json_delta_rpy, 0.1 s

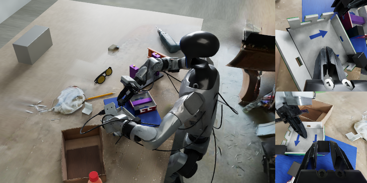R 320 66 131, 40 75 -53, 88 -47 2, 24. L 289 143 76, 14 -72 -67, -78 -50 37, 0. Camera -112 938 1047, 28 -70 -66, -93 -38 0

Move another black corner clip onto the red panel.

{"right": {"position": {"x": -1.1, "y": -2.7, "z": 0.0}, "rotation": {"roll": 0.1, "pitch": 0.6, "yaw": -0.3}, "grip": 0.00}, "left": {"rotation": {"roll": 0.1, "pitch": -0.1, "yaw": 0.1}}}
